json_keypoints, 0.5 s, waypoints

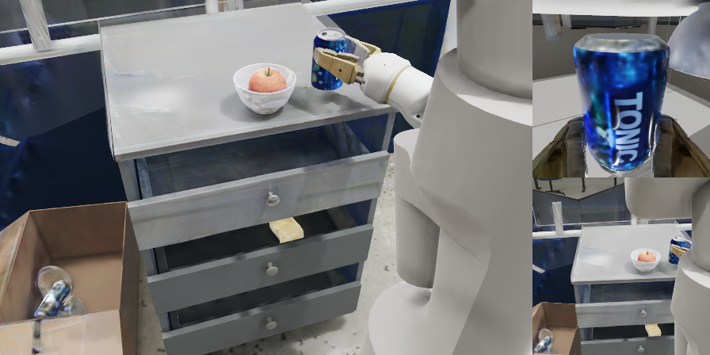R 627 -194 113, 88 46 14, -46 89 -1, 64. Camera -152 233 514, 72 -27 -64, -35 -94 0
{"arm": {"points": [522.3, -248.9, 96.3, 646.9, -230.7, 113.3, 608.0, -156.4, 112.2]}}

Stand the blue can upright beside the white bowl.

{"arm": {"points": [521.8, -248.0, 68.3, 643.2, -223.4, 84.9, 610.7, -161.7, 84.5]}}
